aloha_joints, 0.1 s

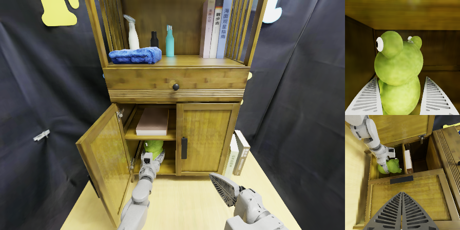R joints -117 -33 7 -147 -61 1 -2, 381 -122 376, 89 42 -18, 23 -9 97, 0. L joints 49 -4 6 -68 4 -11 6, 706 144 186, 98 -4 -17, -4 -100 0, 118. Base. Camera 52 23 822, 87 0 -50, 0 -100 -1
[0.857, -0.078, 0.110, -1.182, 0.065, -0.193, 0.099, 0.98, -2.048, -0.579, 0.121, -2.570, -1.059, 0.023, -0.034, 0.00, 0.000, 0.000, 0.000]

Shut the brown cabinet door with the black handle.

[0.858, -0.079, 0.110, -1.190, 0.066, -0.188, 0.100, 1.00, -2.048, -0.579, 0.121, -2.570, -1.059, 0.023, -0.034, 0.00, 0.000, 0.000, 0.000]
